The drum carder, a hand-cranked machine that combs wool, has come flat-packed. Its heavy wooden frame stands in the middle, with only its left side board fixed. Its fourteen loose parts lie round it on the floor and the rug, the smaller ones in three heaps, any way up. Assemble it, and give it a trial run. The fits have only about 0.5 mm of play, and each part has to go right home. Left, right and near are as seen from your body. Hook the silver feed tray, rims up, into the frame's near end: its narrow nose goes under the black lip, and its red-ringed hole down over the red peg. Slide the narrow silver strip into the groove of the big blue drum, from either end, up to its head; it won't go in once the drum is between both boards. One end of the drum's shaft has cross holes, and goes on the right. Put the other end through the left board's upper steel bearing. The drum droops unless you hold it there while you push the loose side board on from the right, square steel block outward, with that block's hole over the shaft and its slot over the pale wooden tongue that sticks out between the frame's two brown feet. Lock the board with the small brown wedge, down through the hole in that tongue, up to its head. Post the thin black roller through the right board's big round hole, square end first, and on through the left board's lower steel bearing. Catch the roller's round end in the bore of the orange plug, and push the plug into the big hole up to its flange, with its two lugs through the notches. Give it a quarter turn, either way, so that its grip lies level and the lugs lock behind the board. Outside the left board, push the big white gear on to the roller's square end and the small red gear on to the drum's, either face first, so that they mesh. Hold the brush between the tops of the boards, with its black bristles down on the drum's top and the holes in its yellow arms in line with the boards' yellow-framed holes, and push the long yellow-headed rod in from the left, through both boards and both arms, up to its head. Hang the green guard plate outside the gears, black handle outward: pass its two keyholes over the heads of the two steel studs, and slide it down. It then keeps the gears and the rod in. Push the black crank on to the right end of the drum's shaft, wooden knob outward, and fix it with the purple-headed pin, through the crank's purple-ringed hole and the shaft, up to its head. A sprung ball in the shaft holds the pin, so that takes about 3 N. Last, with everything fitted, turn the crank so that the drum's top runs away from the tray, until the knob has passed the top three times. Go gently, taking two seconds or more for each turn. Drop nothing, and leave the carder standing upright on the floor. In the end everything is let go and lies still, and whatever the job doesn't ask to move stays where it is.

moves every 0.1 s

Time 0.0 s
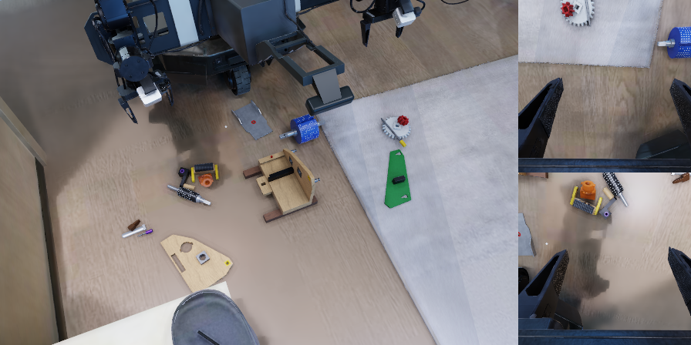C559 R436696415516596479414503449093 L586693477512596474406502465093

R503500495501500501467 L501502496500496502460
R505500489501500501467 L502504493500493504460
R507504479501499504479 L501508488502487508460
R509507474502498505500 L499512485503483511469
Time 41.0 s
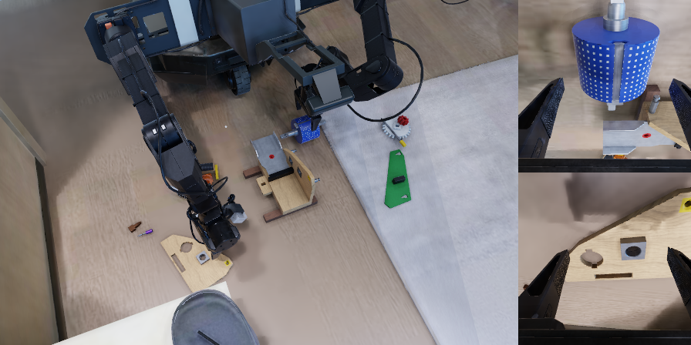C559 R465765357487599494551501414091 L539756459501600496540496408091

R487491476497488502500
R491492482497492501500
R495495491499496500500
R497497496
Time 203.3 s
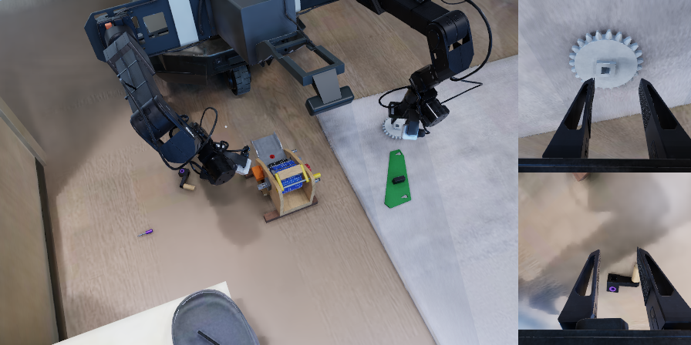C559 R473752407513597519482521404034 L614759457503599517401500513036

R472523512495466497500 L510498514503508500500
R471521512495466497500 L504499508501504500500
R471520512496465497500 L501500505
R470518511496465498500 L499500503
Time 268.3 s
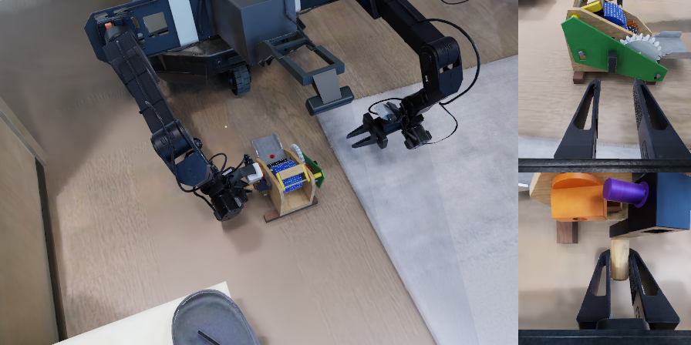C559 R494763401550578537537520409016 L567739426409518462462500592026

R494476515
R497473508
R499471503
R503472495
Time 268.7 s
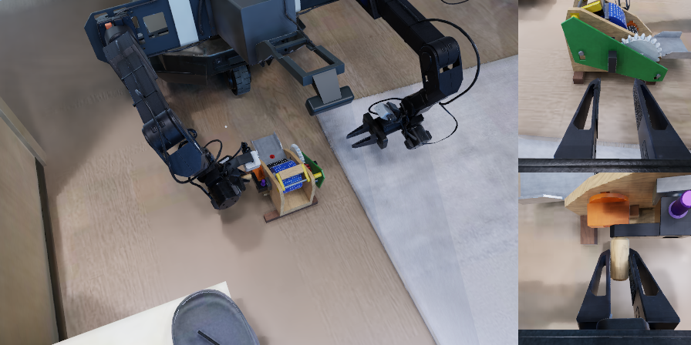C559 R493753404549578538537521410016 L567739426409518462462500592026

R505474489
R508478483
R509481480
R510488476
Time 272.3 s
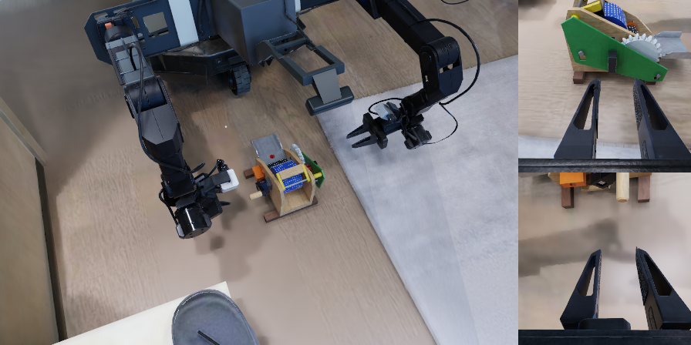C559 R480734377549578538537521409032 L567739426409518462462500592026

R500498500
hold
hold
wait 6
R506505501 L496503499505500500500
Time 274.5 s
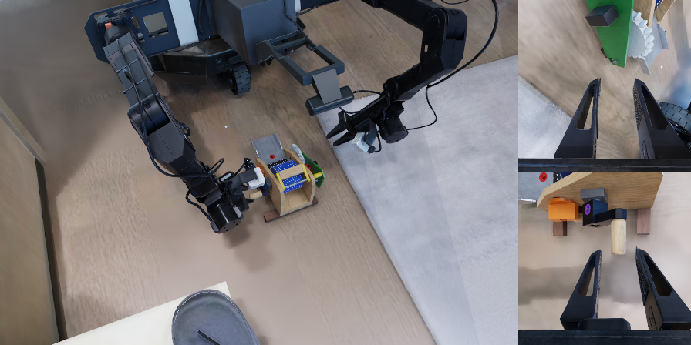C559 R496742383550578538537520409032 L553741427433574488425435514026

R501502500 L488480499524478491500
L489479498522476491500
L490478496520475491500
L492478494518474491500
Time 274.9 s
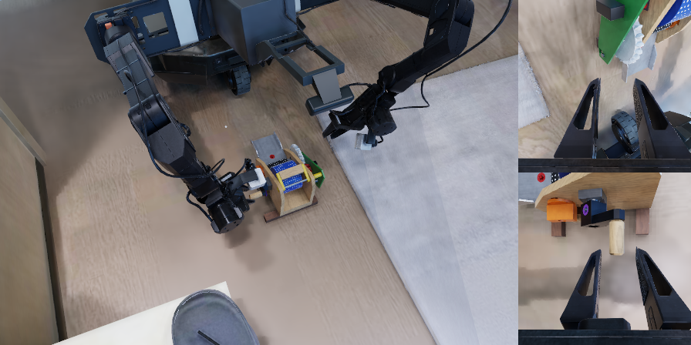C559 R496742383550578538537520409032 L550735426449586493421450465026

L493478492517473491500
L495479489514471491500
L495479485512470491500
L495481483511469491500
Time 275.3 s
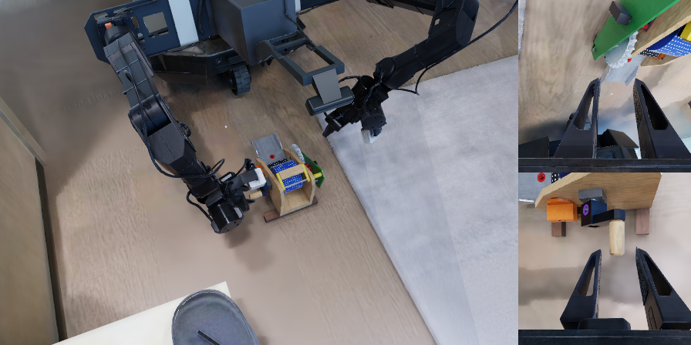C559 R496742383550578538537520409032 L549728423466594495440474425026

L494484481509469491500
L493488477507468491500
L491492475506467492500
L489500471504467492500
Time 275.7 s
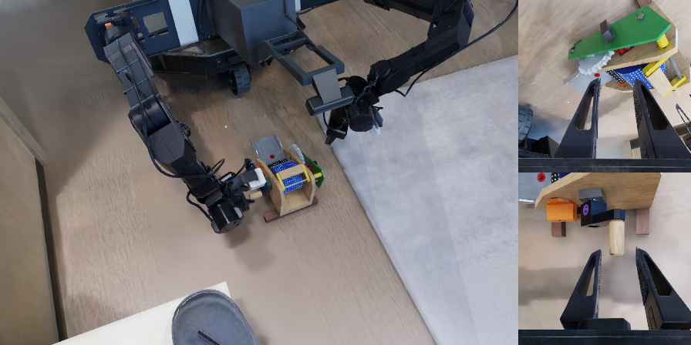C559 R496742383550578538537520409032 L548724414482598493481489402026

L487506468503467491500
L485517470503470492500
L484524473502473493500
L489526479501478493500
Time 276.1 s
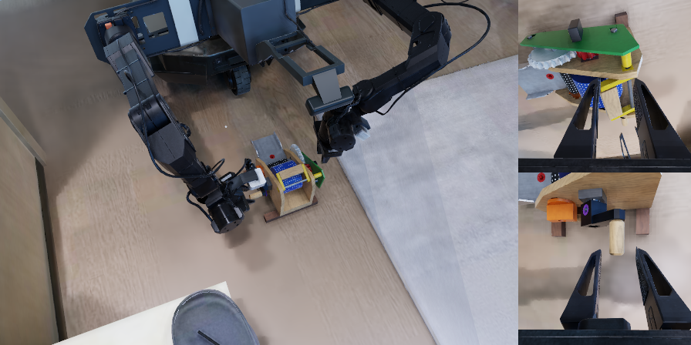C559 R496742383550578538537520409032 L544730403496600492522493403026

L492525484501482493500
L496515490500487495500
L496506493499490497500
L498501496499495498500
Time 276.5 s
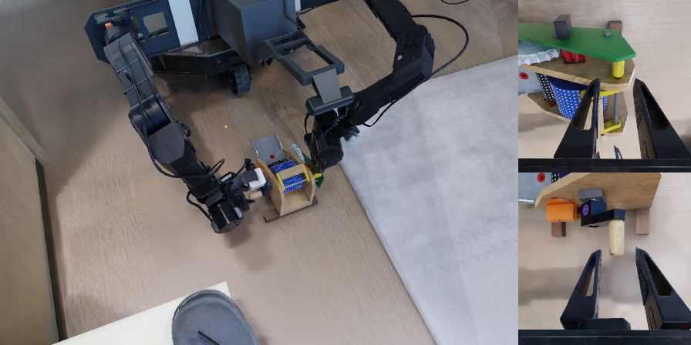C559 R496742383550578538537520409032 L542735400504600493537492408026

L499500497
hold
hold
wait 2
L499505500499500501500
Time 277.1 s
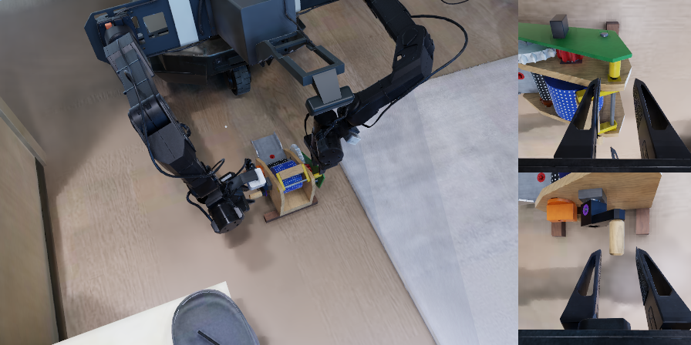C559 R496742383550578538537520409032 L542735400504600492538491408026

L500510500498500502500
L501515501
L503518501
L502517500
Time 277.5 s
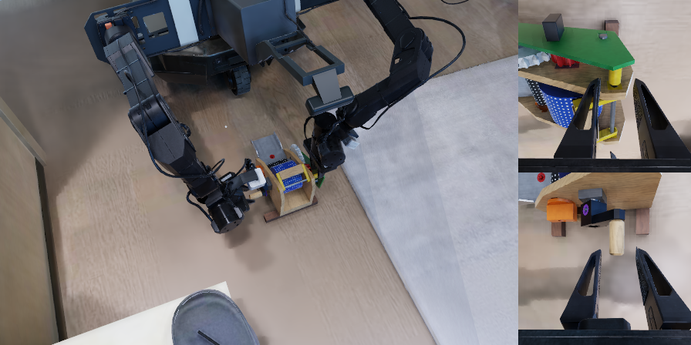C559 R496742383550578538537520409032 L542740399503599490538490408026

L502515499
L502508498
L502504499
hold
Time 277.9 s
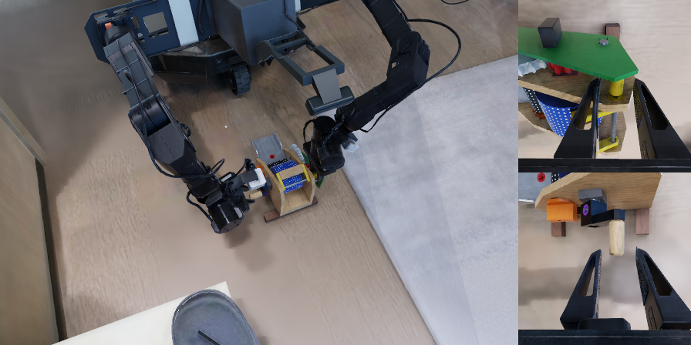C559 R496742383550578538537520409032 L542743399503599490538490408026

hold
L501500499500500501473
L501500499500500501473
L502500499500500500485
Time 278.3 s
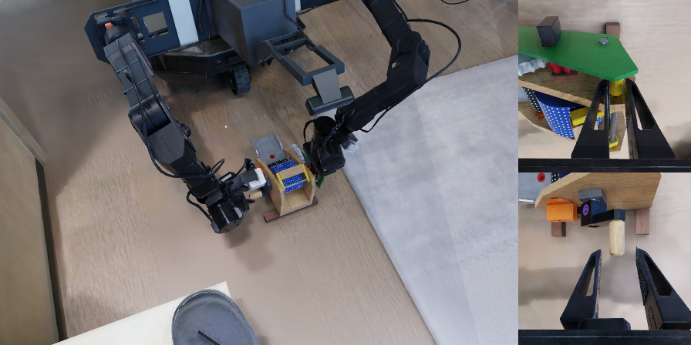C559 R496742383550578538537520409032 L542743399502600490538490408011

L501500500500500500489
L501500500500500500489
L501501500500500500489
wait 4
L499500500
L498500500
L496500499
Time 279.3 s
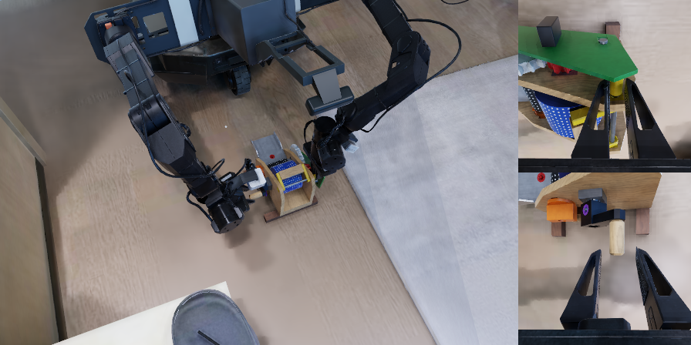C559 R496742383550578538537520409032 L542743399502600490538490408011

L495500499
L494500498
L493500498
L492500498
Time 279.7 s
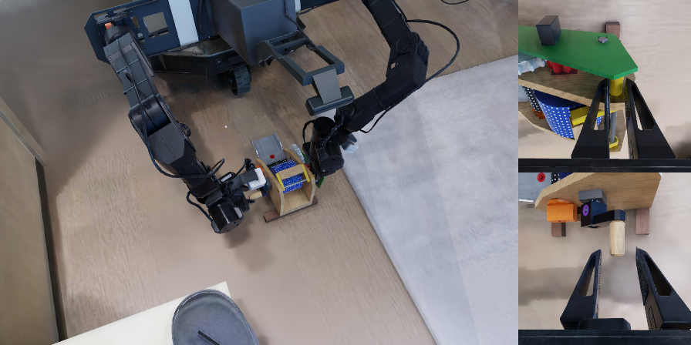C559 R496742383550578538537520409032 L541743399503600491538490408011

L493500498
L500500500
L500500500500500500490
hold
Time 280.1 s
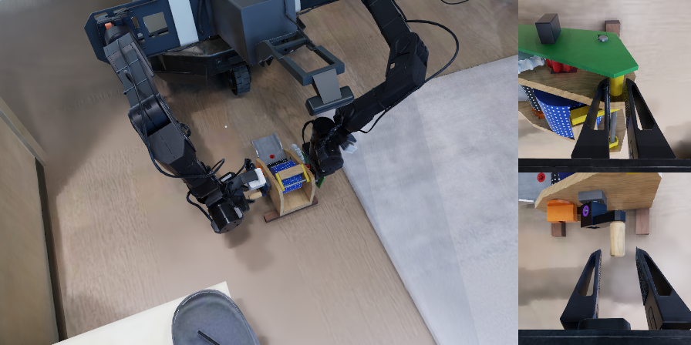C559 R496742383550578538537520409032 L541743399502600491538490408011

hold
hold
R503505501 L499500500500500500514
R506510503 L499500500500500500513
R508515506 L499500500500500500511
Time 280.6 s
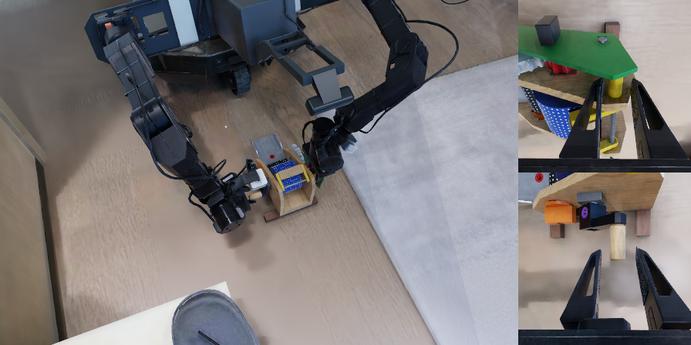C559 R497745384550578538537520409032 L541743399503600491538490408022

R508515507 L498499500
R507513506 L498491501
R507511504 L498483502
R504507502 L497476502
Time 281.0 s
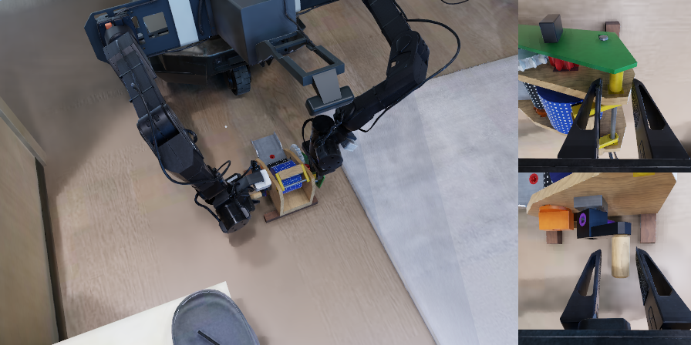C559 R500750386550578538537521409032 L541740399504600491538490408023

R502503500 L498473502
L498477502
L498482502
L499490502
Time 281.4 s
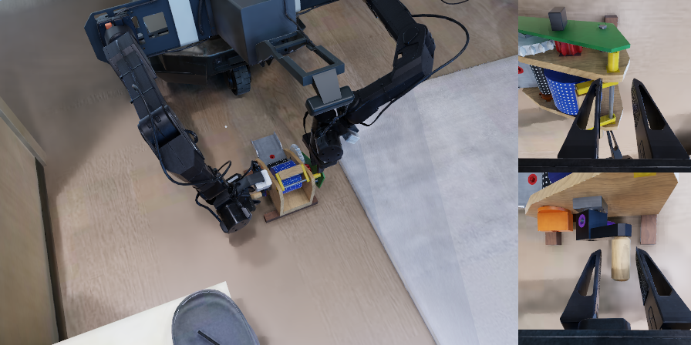C559 R500750386550578538537520409032 L541733399503600491538490408023

L499495502
L499498502
L499498502
L499499501
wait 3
R500500500500500500495
R500500500500500500495
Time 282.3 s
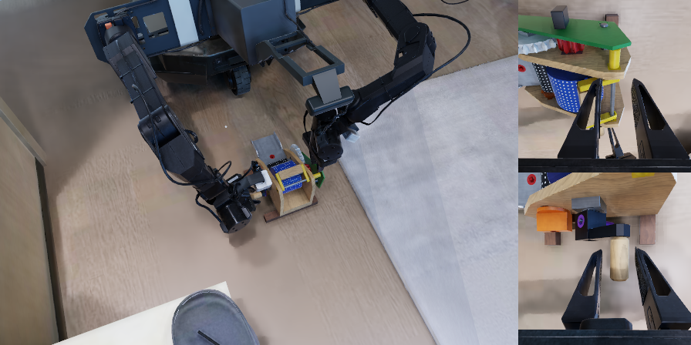C559 R500750386550578538537520409029 L541732400503600491538490408023

R500500500500500500495
R500500500500500500495
R500500500500500500495
R500500500500500500495
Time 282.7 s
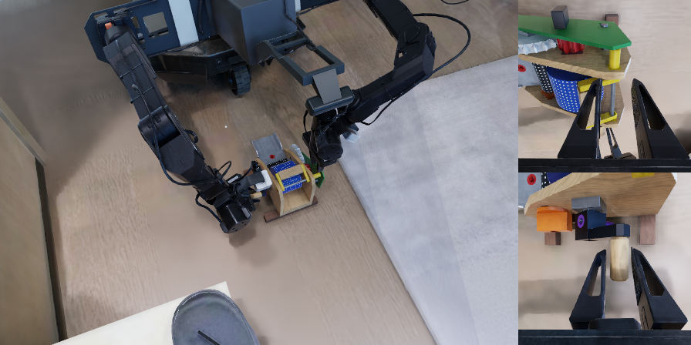C559 R500750386550578538537520409022 L541732400503600491538490408023

R500500500500500500495
R500500500500500500495
R500500500500500500495
R500500500500500500495
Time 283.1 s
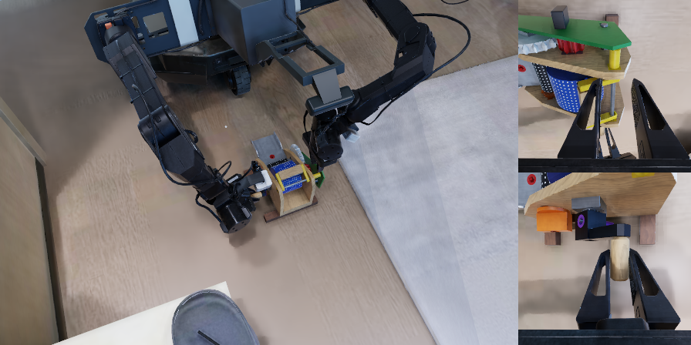C559 R500750386550578538537520409016 L541732400503600491538490408023

R500500500500500500495
R500500500500500500495
R500500500500500500495
R500500500500500500508
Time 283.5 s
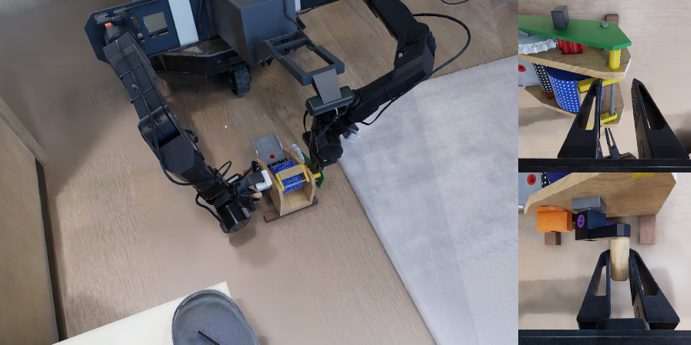C559 R500750386550578538537520409016 L541732400503600491538490408023

hold
hold
hold
R500501499
R500503498
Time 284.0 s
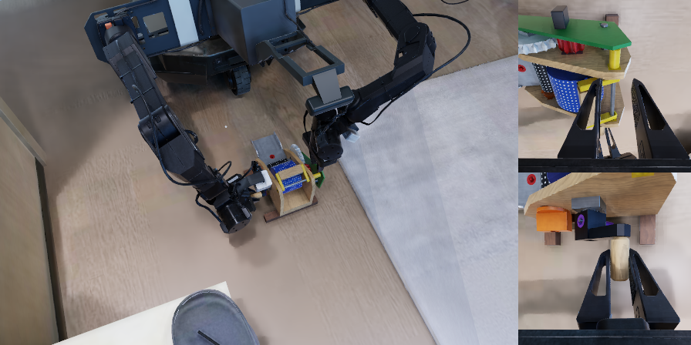C559 R500750386550578538537520409016 L541732400503600491538490408023

R501509495
R501514494
R500521495
R498526497
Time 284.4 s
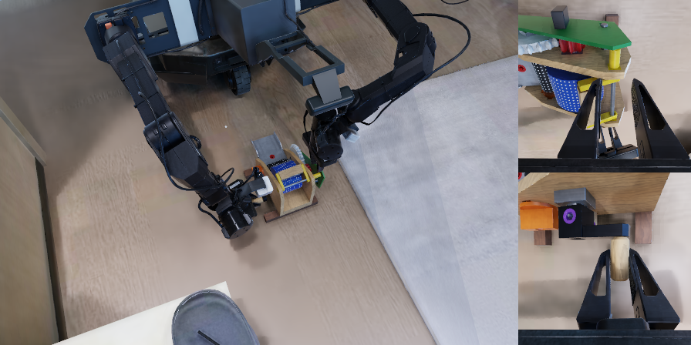C559 R501756385550578538537521409016 L541732400503600491538490408023

R495527504
R493527510
R491522517
R489518520
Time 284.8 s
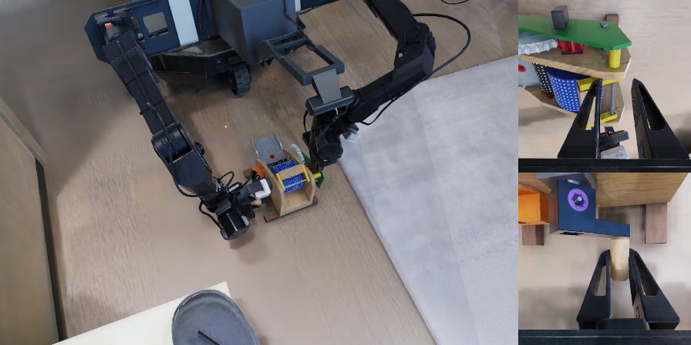C559 R499764389551578537537520409016 L541732400503600491538490408023

R487510524
R487504527
R487496528
R487490529
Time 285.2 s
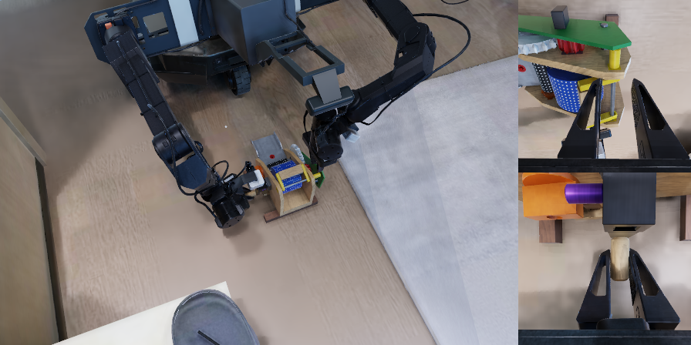C559 R495766397551578537537519409016 L541732400503600491538490408023

R489483524
R491477519
R494472512
R496470507
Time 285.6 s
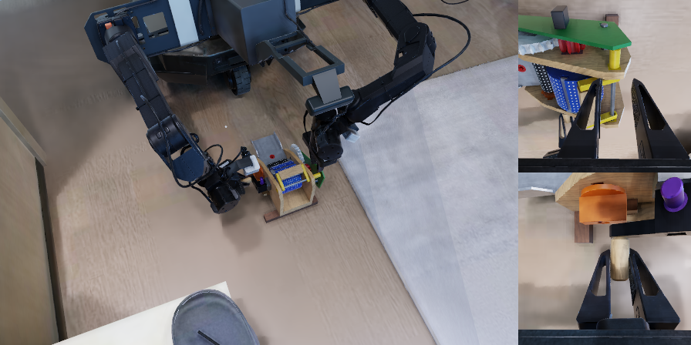C559 R492758404550578538537520409016 L541732400503600491538490408023

R500471499
R502472493
R505475485
R508478479
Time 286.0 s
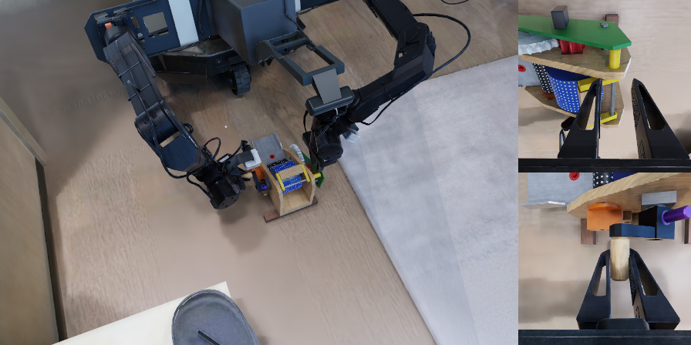C559 R494748401550578538537521410016 L541732400503600491538490408023

R509486476
R510491473
R510499472
R511505472
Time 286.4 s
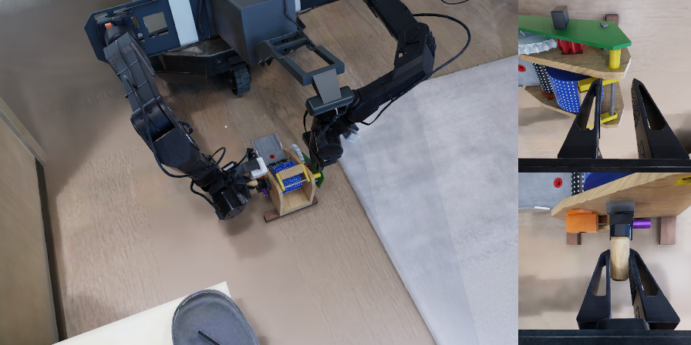C559 R497746392549578539537521410016 L541732400503600491538490408023

R509514475
R507519479
R504524484
R502527489
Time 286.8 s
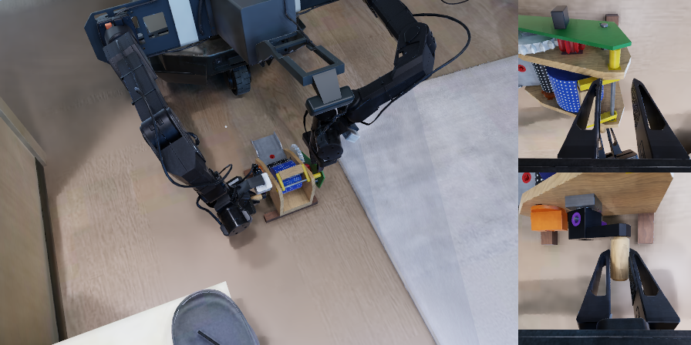C559 R500753385550578538537521409016 L541732400503600491538490408023

R499529497
R497529502
R494526510
R491523515
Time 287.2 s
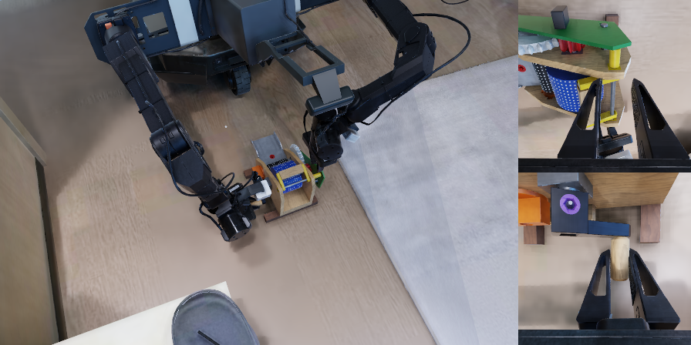C559 R500763387551578538537520409016 L541732400503600491538490408023

R490517520
R488513525
R487504527
R486498529
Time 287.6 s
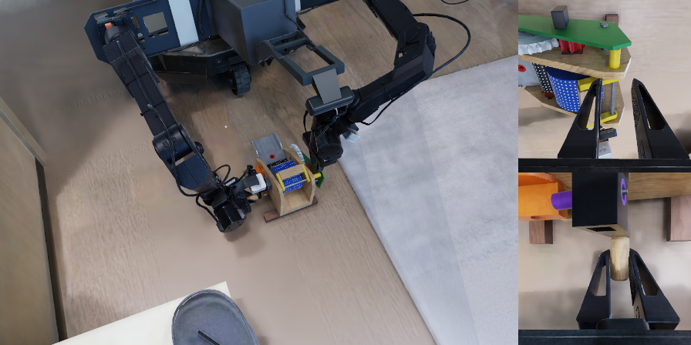C559 R496766394551578536537519409016 L541732400503600491538490408023

R487489527
R488484525
R491477519
R493473514
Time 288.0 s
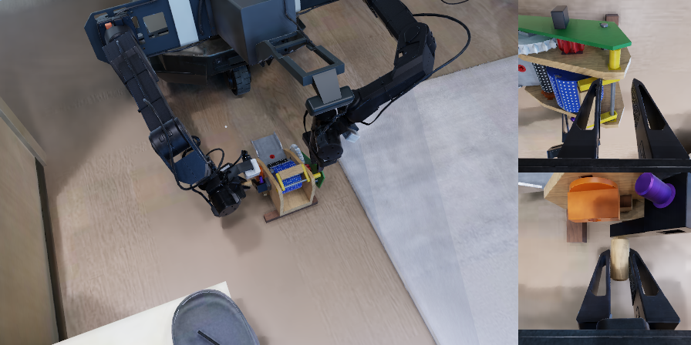C559 R493760403550578538537520409016 L541732400503600491538490408023

R497471506
R499470501
R502472492
R505473485
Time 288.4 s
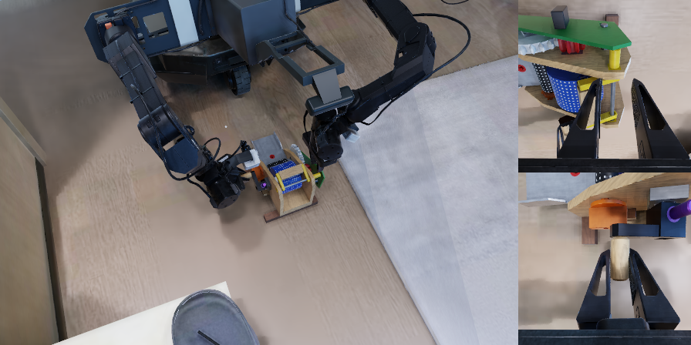C559 R493750402550578538537520409016 L541732400503600491538490408023

R507479479
R508484477
R509493475
R510498473
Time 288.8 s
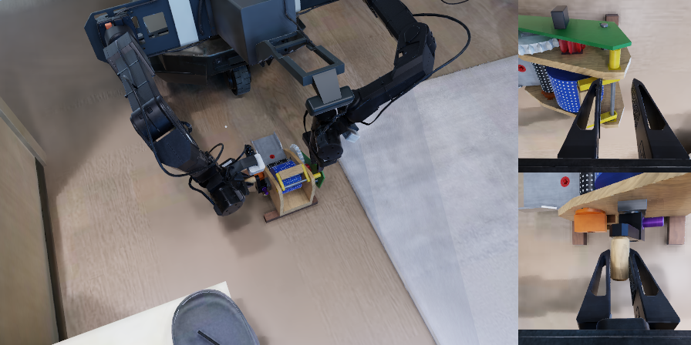C559 R496745395550578539537521410016 L541732400503600491538490408023

R510506473
R509512473
R507519479
R505524483
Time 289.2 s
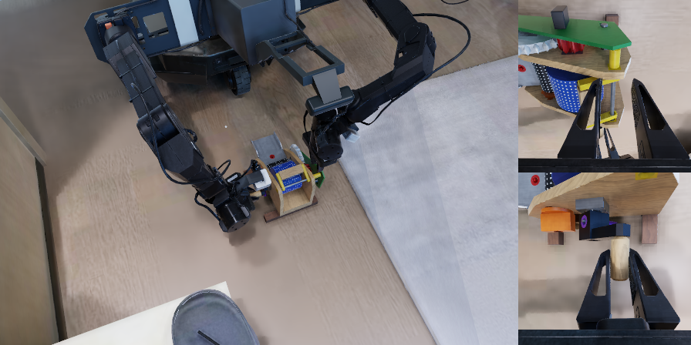C559 R500750386550578538537521409016 L541732400503600491538490408023

R502527490
R500529495
R496528503
R494528509
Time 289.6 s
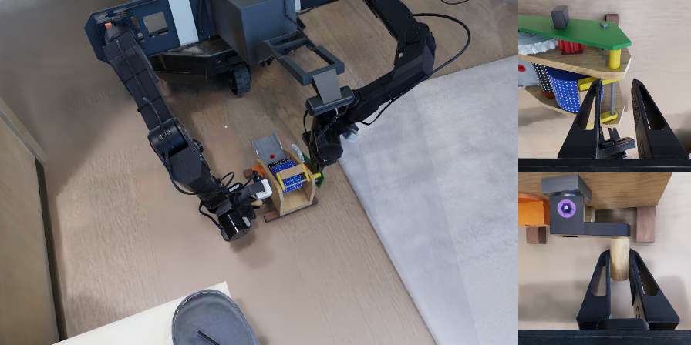C559 R500760385550578538537521409016 L541732400503600491538490408023

R491523516
R490519520
R488511523
R487505525
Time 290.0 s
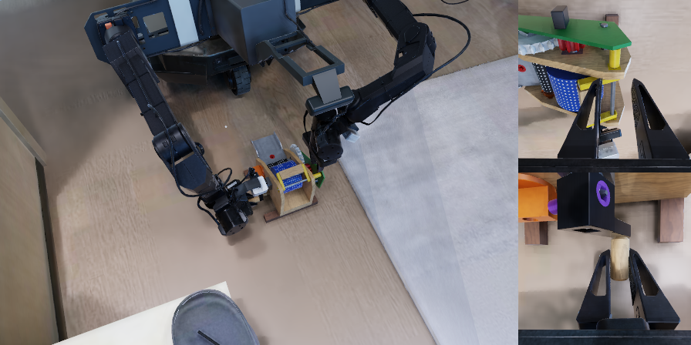C559 R497766393551578536536518409016 L541732400503600491538490408023

R486497527
R487491529
R488484525
R490478521
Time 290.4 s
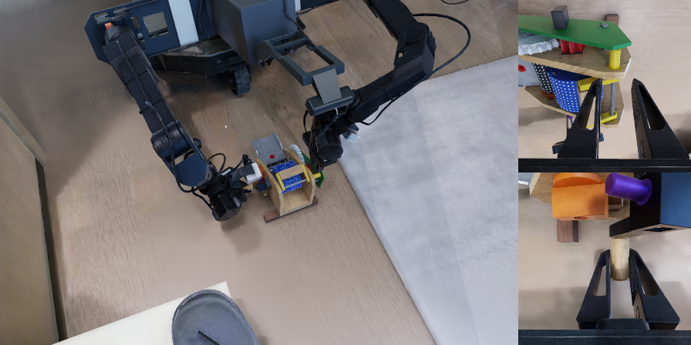C559 R493763401550578537537519409016 L541732400503600491538490408023

R494473513
R496471508
R499470499
R501471494
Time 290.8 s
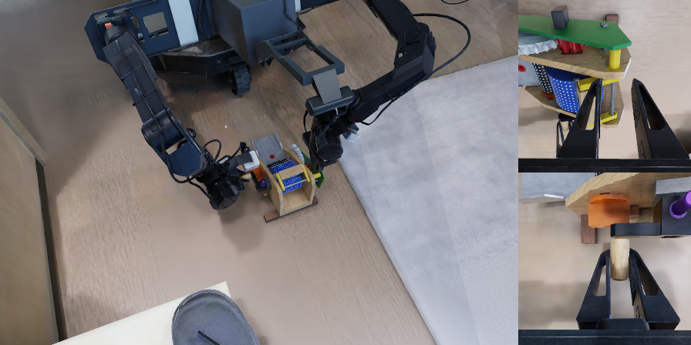C559 R492753403550578538537520409016 L541732400503600491538490408023

R505474486
R507478480
R509485476
R509490473
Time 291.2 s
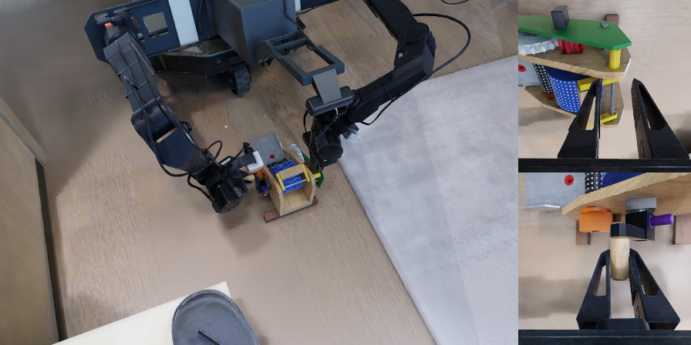C559 R495746397550578539538522410016 L541732400503600491538490408023

R509498473
R510504473
R508509478
R505511484
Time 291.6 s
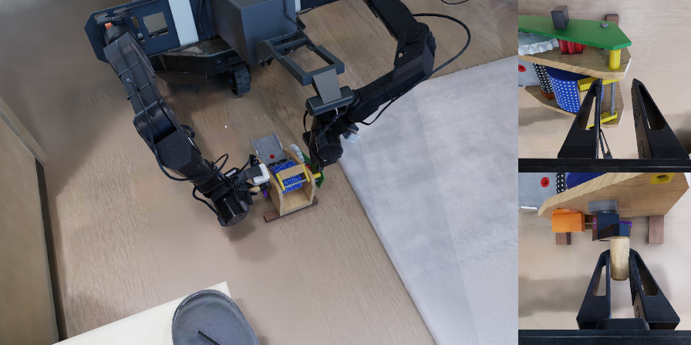C559 R499747388550578538537521409016 L541732400503600491538490408023

R502509490
R501506493
R499503497
R499502498
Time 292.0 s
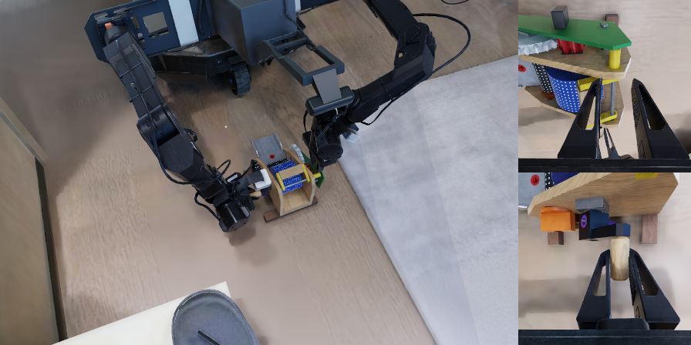C559 R499749387550578538537521409016 L541732400503600491538490408023

R499501499
hold
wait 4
R499500499501500500516 L506497502
R499500499501500500516 L512495503
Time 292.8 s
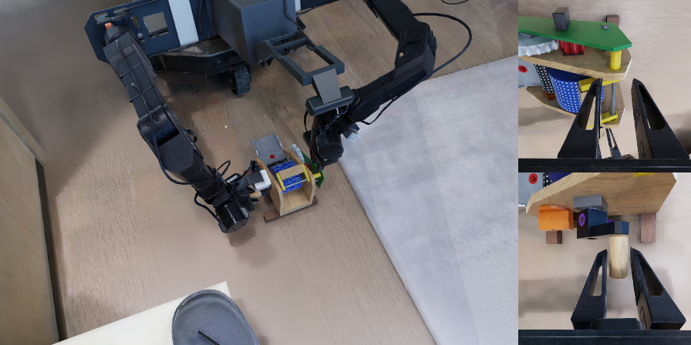C559 R499749386550578538537520409026 L542732400503600491538491408023

R500500500500500500510 L521490506
R501500502 L526486508
R496492499 L527487509
R491485495 L525488510
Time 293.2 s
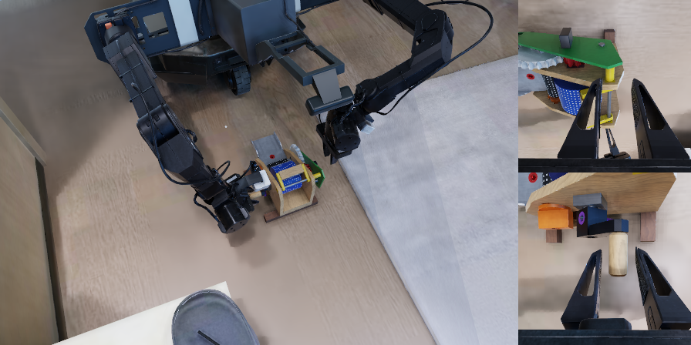C559 R498749386549578538537521409031 L550727403502600491538490408023

R486478491 L518492509
R484475486 L513494507
R474476485 L507498503
R466478485500499500500 L503500501
